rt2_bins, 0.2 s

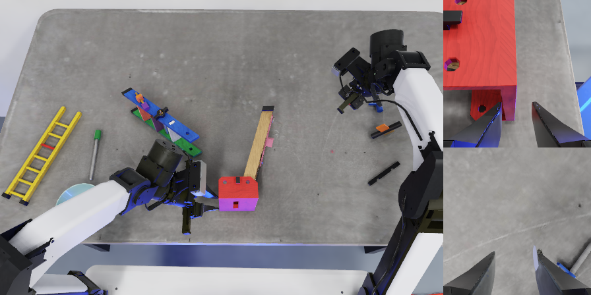R 497 -307 116, 37 4 -93, 65 -73 23, 29. L 215 38 84, -1 -71 -71, -100 -1 2, 23. Camera 13 15 839, 41 1 -91, 2 -100 0

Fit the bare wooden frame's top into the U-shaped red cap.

0 140 103 124 143 126 91 174 128 128 128 128 128 128 187
